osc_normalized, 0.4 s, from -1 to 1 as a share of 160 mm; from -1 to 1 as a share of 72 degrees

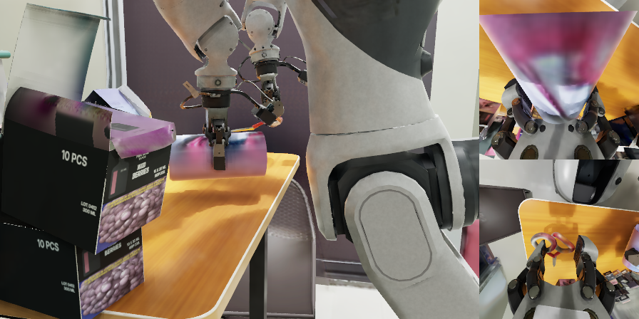R 188 -339 117, -20 17 -96, -14 97 20, 55. L 242 6 65, 0 -3 -100, -40 92 -3, 104. Camera -34 892 269, 24 -95 -21, -97 -25 0

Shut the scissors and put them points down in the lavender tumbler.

[0.057, 0.140, 0.200, 0.068, 0.096, -0.096, 0.50, 0.007, 0.003, 0.001, -0.002, -0.001, 0.662, -0.07]
